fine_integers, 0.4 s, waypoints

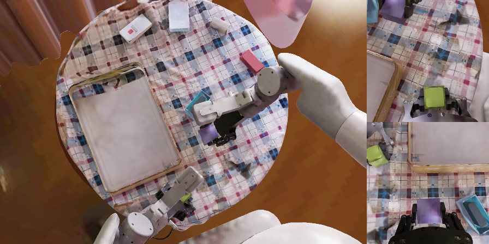R 393 -108 63, -1 58 -81, 100 2 0, 38. L 283 13 28, 24 -54 -81, -92 -39 -1, 32. Camera 129 75 1264, 25 -11 -96, -39 -92 0
39265,-10793,6338,-18469,-18781,-5938,3771,28344,1318,2759,22571,-14921,7404,3158

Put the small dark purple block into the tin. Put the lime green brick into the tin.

45781,-1191,8185,-22471,-14985,-7224,0,30529,3202,8340,21650,-15859,6995,0
